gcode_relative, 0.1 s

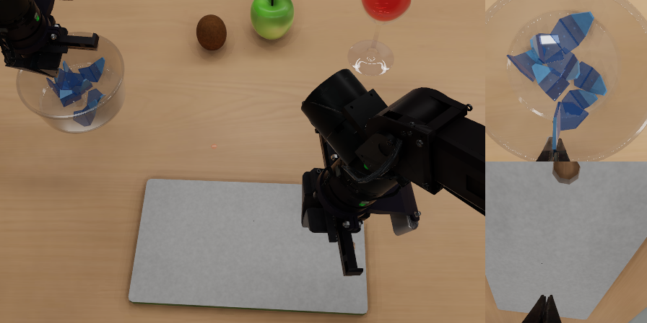R 261 -48 94, 1 32 -95, -99 -11 -5, 0. L 484 307 109, 14 1 -99, -9 -100 -2, 1. Camera 3 2 722, 48 4 -88, 2 -100 -4

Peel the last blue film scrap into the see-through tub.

T1 G91 G1 X0.3 Y-0.2 Z-0.2
T2 G91 G1 X2.5 Y1.8 Z-3.5 A0.0 B-0.1 C-0.1 S0.0
